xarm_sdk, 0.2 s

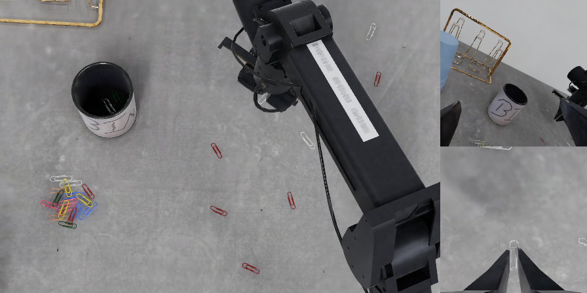R 464 -126 49, 7 -3 -100, -59 -80 -2, 7. L 220 254 220, 96 -25 -10, -15 -81 56, 88. Camera 154 -3 868, 27 -6 -96, 0 -100 6
right.set_servo_cartesian([463.7, -125.5, 49.4, -179.0, -4.5, -36.5])
right.set_gripper_position(68)
left.set_servo_cartesian([220.0, 254.4, 220.1, 99.9, -55.2, 67.4])
left.set_gripper_position(850)

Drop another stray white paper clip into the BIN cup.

right.set_servo_cartesian([457.5, -91.5, 112.7, -180.4, -14.0, -22.4])
right.set_gripper_position(0)
left.set_servo_cartesian([220.1, 254.4, 220.1, 99.9, -55.2, 67.3])
